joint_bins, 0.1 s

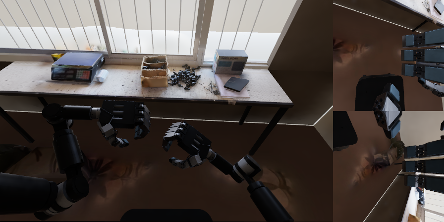R joints 102 -80 -86 -63 -49 -63 61, 412 -11 140, 8 51 -86, -88 -37 -30, 38, tips -111 -64 131, -105 -107 131, -81 -126 132, -59 -146 125. L joints -106 -93 -133 102 -70 -117 -97, 423 143 232, 5 9 -99, 67 -74 -3, 35, tips -112 66 130, -103 106 130, -80 126 130, -57 144 123. Torso joints 11. Base. Camera 40 1 779, 71 0 -71, 0 -100 0

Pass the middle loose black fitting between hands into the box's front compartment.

126 128 132 118 112 132 132 82 128 128 128 128 128 128 128 128 128 128 128 128 128 128 128 128 128 128 128 77 128 128 128 128 128 128 128 128 128 128 128 128 128 128 128 128
